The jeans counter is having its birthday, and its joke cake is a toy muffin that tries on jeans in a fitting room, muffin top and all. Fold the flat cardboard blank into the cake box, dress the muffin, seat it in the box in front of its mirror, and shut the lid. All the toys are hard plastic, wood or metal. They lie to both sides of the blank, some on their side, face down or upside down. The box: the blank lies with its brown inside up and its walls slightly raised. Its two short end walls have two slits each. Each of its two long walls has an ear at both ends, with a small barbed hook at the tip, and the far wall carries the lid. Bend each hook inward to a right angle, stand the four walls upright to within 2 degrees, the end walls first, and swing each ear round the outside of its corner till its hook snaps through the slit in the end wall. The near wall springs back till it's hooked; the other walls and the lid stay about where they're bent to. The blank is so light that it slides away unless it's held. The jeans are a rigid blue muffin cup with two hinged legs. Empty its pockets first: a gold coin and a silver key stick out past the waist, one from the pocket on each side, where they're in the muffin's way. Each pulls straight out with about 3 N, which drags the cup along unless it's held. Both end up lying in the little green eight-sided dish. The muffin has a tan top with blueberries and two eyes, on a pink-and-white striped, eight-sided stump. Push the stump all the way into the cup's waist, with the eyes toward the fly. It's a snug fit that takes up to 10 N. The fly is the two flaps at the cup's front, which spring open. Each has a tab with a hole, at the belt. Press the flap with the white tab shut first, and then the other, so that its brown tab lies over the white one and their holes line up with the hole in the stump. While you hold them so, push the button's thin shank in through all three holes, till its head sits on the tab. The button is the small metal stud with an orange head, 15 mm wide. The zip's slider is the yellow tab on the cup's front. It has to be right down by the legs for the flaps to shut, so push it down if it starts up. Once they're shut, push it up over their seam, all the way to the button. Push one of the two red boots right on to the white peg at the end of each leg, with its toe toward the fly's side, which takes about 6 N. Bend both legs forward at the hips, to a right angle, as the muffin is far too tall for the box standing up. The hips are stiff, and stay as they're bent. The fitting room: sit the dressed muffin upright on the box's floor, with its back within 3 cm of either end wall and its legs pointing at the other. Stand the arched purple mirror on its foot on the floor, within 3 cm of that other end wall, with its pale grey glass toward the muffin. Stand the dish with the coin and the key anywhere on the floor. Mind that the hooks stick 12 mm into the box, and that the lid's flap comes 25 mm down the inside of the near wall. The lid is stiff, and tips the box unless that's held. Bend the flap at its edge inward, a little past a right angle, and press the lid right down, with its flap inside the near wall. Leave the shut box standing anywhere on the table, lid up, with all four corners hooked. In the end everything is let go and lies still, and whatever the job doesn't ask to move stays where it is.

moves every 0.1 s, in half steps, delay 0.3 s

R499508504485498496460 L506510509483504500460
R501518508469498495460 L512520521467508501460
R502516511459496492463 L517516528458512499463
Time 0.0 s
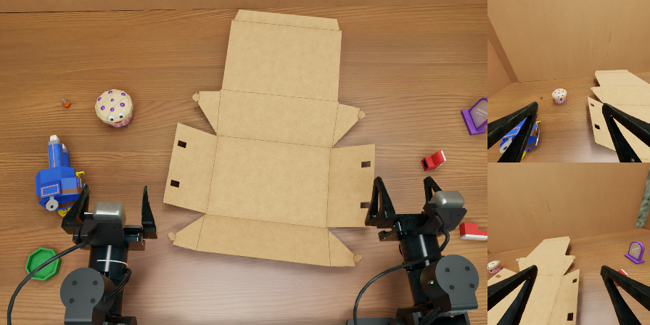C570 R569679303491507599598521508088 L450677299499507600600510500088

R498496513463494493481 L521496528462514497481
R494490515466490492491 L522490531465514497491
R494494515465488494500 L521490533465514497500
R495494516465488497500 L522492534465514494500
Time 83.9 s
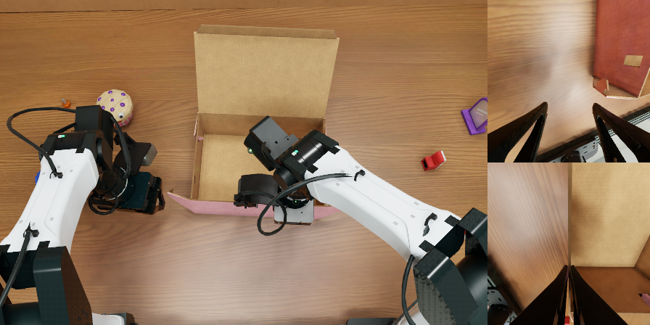C570 R524705297500600499505501600003 L457707299529596497595471486061

L498506513499488512500
L488506526500490513500
L487506535502492514500
L487502538503492522500
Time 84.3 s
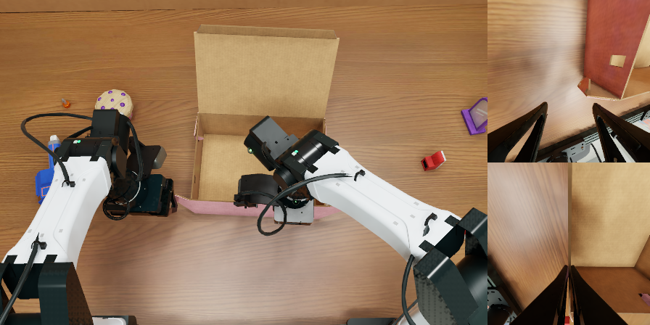C570 R524705297500600499505501600003 L463706298530595497595470491061

L488500536504492528500
L491500536505492534500
R501500496 L495500531505492536500
R501500496 L485502524505492531500
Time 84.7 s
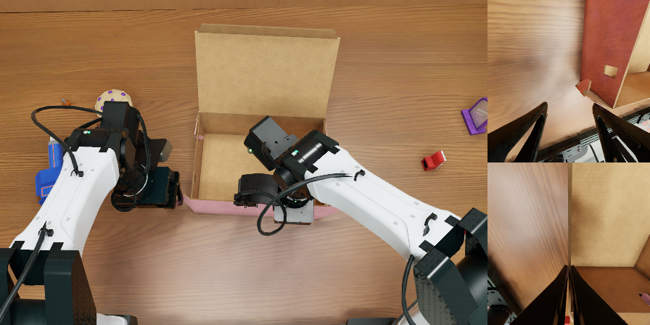C570 R524705298500600500505500600003 L466706301528596496595471492061

R501500496 L477502518503490522500
R500500493 L474504511502492517500
R499502492 L476504509502494514500
R498500493 L474482508502494514500
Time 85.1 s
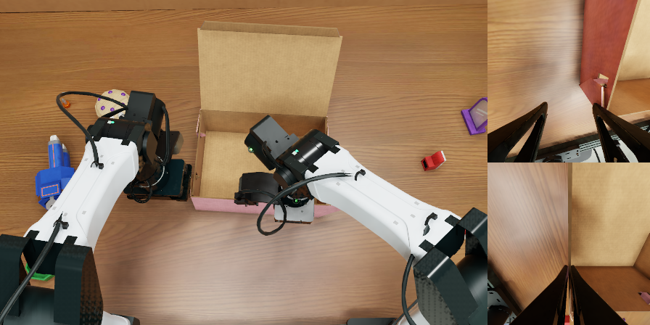C570 R524705298501600501506499600003 L468706305518598497598481491061

R500500493 L470460507502496514500
R499500494 L473446510505496514500
R499500494 L476442509508496513500
R499500494 L494458505508496519500
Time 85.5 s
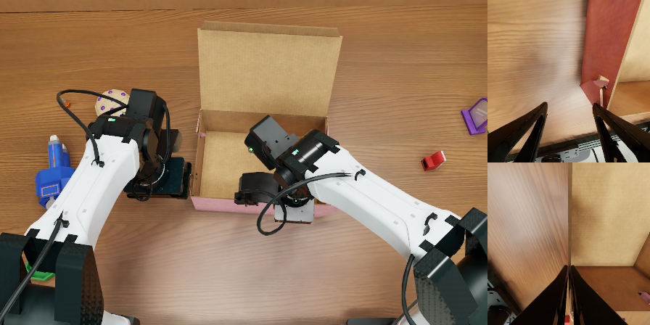C570 R524705298501600501506499600003 L468704305517598496598483493061

R499500494 L510474503511496526500
R501500496 L520486500510496530500
L514490501509492532500
L494492505509490529500
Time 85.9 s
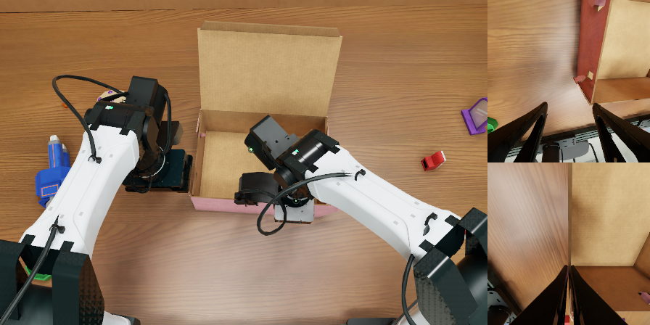C570 R524705298501600501506499600003 L470698305516599496598484492061

R498500496 L476496509508488523500
R498500496 L464502511506490519500
L464502511504492518500
L467518511505494516500
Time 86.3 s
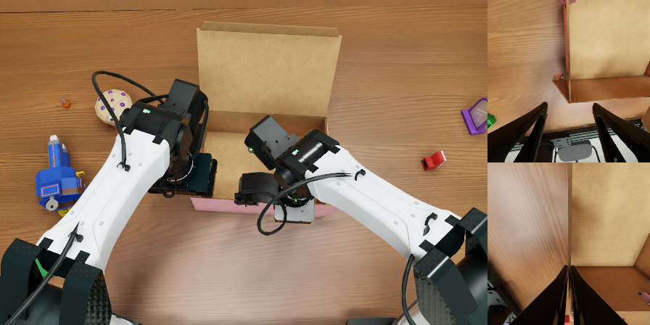C570 R524705298501600501505499600003 L478696304509600497599491491061

L467532511505494516500
L472532504504496515500
L472540494498498516500
L474540495499498514500
